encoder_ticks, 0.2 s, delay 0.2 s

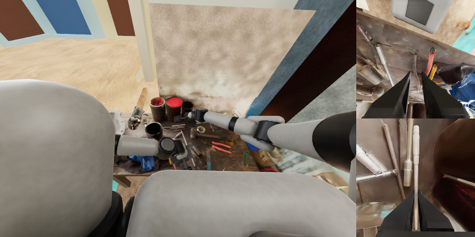R joints -39 16 -61 -75 -26 32 -47, 570 -16 19, 26 17 -95, 95 16 29, 8. L joints -41 47 -90 -125 -65 15 -72, 304 40 38, 13 5 -99, -35 94 0, 24. Torso joints 560. Base. Camera 65 62 614, 69 -1 -73, 1 -100 3
1600,2235,1349,1193,1757,2415,1508,8,1578,2578,1019,630,1309,2218,1229,24,560,0,0,2048

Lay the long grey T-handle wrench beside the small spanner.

1606,2229,1351,1205,1753,2409,1512,0,1578,2578,1019,630,1309,2218,1229,24,560,0,0,2048
